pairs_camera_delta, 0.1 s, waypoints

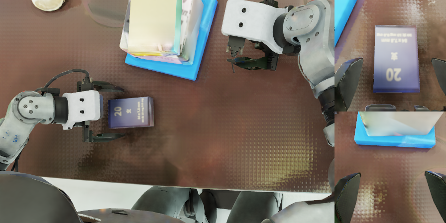R 123 -120 637, -42 -7 91, 22 -97 3, 70. L -93 3 746, 85 5 52, 2 99 -12, 81. Camera 721, -30 -10 -95

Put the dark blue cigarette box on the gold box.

R: position x=+1 y=+0 z=+0 rotation rx=-0.4 ry=+0.1 rz=-0.8 grip=-1 | L: position x=+9 y=+1 z=+10 rotation rx=-0.2 ry=-0.3 rz=-0.1 grip=+1
